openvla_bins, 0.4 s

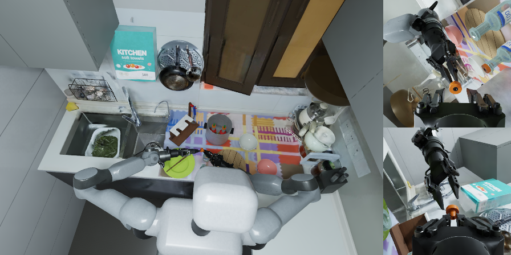R 80 148 1251, -81 -58 12, 36 -65 -67, 13. L 34 143 1243, 96 -8 26, -26 -3 97, 45. Camera 1349, 2 -52 -85

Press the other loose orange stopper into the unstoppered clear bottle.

128 128 128 128 128 128 0 137 126 131 129 130 127 132
